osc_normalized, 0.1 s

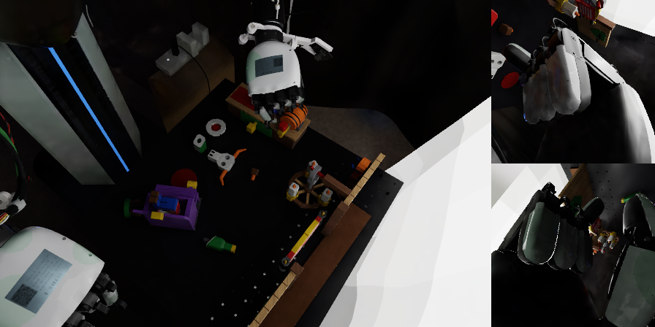R 429 -281 215, -1 42 -91, -100 -2 0, 23, tips 38 96 70, 40 48 74, 24 75 5, 40 72 -8, 55 71 -20. L 422 155 116, -7 -13 -99, 60 -80 6, 23, tips 18 -97 80, 18 -47 81, 14 -73 18, 31 -74 7, 48 -74 -3. Camera 628 -214 665, -28 38 -88, 80 59 0

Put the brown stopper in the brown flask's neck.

[0.000, 0.000, 0.000, 0.000, 0.000, 0.000, 0.41, 0.000, 0.000, 0.000, 0.000, 0.000, 0.000, 0.000, 0.000, 0.000, 0.000, 0.000, 0.000, 0.000, 0.000, 0.000, 0.013, -0.028, -0.015, -0.007, 0.000, 0.112, 0.40, 0.000, 0.000, 0.000, 0.000, 0.000, 0.000, 0.000, 0.000, 0.000, 0.000, 0.000, 0.000, 0.000, 0.000, 0.000]
